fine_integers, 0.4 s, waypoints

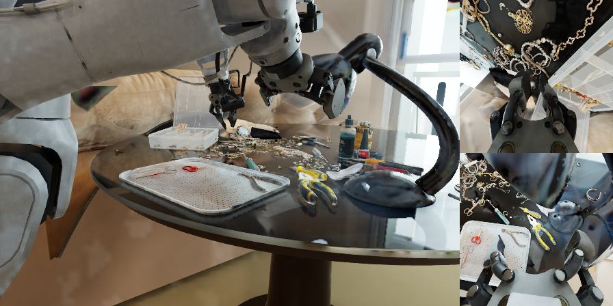R 350 -339 161, 77 23 -59, 28 -96 -2, 121. L 544 115 66, 29 -1 -96, -84 47 -26, 12. Camera -97 -686 198, 62 76 -21, 78 -63 1
35000,-33909,16062,-26577,-3666,-13446,12060,54427,11508,6557,-14762,24778,-2337,1174

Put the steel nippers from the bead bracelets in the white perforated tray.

35000,-33909,16062,-26577,-3666,-13446,12060,58823,13957,5104,-16178,23643,-2811,1050
